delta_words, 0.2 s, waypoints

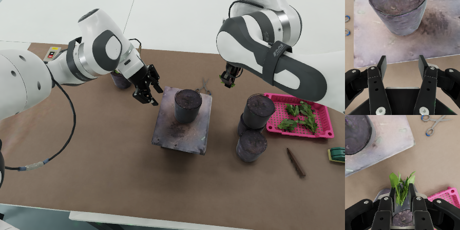R 185 622 536, 0 100 1, 57 -1 82, 21. L -59 694 530, 48 87 -14, -28 0 -96, 55. Camera 864, -1 84 55, 100 1 0

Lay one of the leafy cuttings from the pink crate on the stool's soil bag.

R left 40 up 5 near 12 ccw 6 tipright 1 close 1 L right 0 open 1
